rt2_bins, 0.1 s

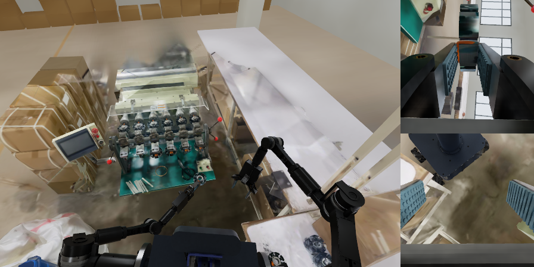R 445 -191 253, -33 26 -91, 62 78 0, 84. L 526 59 163, 83 -55 -7, 8 -2 100, 21. Camera -83 11 1297, 68 4 -73, 7 -100 1

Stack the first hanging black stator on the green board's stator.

0 128 128 128 128 128 128 0 104 90 133 130 125 111 255
